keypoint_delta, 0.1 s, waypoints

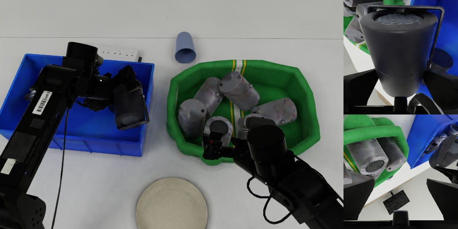R 106 663 319, -46 57 68, -84 -53 -13, 88. L -122 693 472, 54 75 39, -78 61 -10, 76. Camera 862, -1 86 50, 100 1 0

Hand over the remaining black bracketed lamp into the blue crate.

R496519496536494510514516513 L497505504517483499460541482
